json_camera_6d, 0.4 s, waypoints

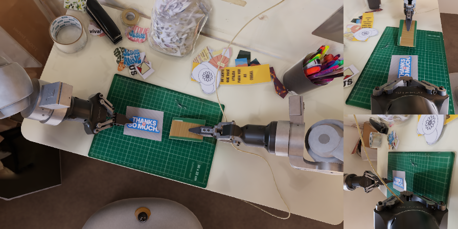R 50 37 665, -90 -6 43, 40 25 88, 2. L -103 19 684, 65 20 74, -7 98 -21, 0. Camera 700, 11 -20 -97
{"right": {"position": [0.050, 0.037, 0.665], "rotation": [0.162, -0.966, 0.202, 0.400, 0.252, 0.881], "gripper": 0.002}, "left": {"position": [-0.103, 0.019, 0.684], "rotation": [0.761, -0.084, -0.643, -0.069, 0.975, -0.210], "gripper": 0.000}}

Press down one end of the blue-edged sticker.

{"right": {"position": [0.058, 0.041, 0.682], "rotation": [0.168, -0.963, 0.210, 0.398, 0.261, 0.880], "gripper": 0.013}, "left": {"position": [-0.124, 0.008, 0.637], "rotation": [0.754, -0.085, -0.652, -0.068, 0.976, -0.206], "gripper": 0.032}}
